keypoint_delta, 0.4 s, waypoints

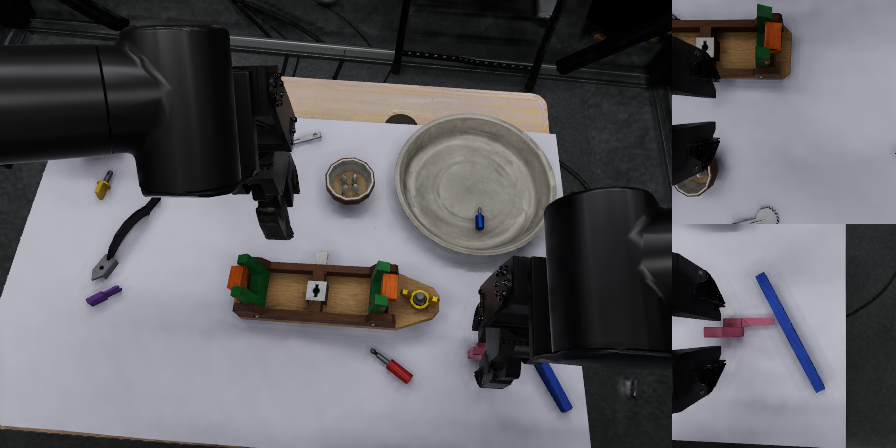R 190 699 135, 0 100 -2, -7 -2 -100, 26. L -64 632 301, 14 99 -1, 9 0 100, 25. Camera 759, 0 91 41, 100 0 0

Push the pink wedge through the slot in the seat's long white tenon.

R500508499500500498500500506 L500500500500500504498501495
